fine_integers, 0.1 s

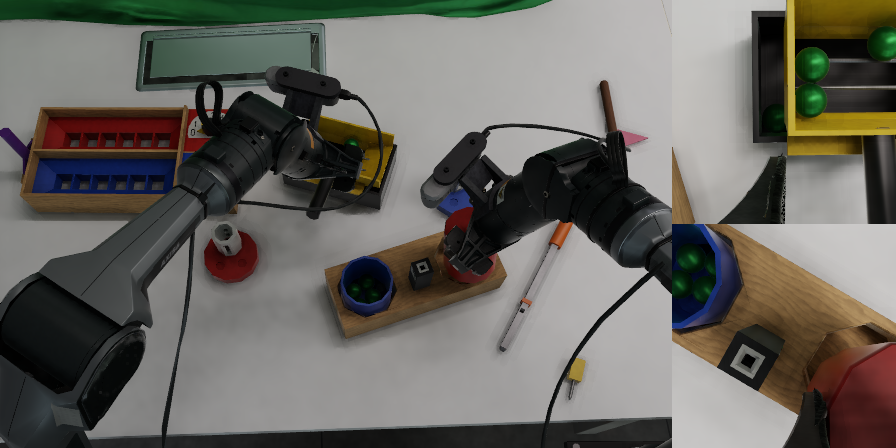R 278 -133 126, 15 22 -96, 72 -69 -5, 64. L 390 54 121, 34 -17 -92, -36 -93 3, 85. Camera -13 15 858, 39 2 -92, -4 -100 -4
27794,-13254,12590,-27368,-11580,-3367,6401,39036,5411,12142,29353,-5451,5728,8466

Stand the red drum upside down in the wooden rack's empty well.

27814,-13230,12213,-27366,-11661,-3343,5228,38035,5361,11780,29526,-5369,5541,4472
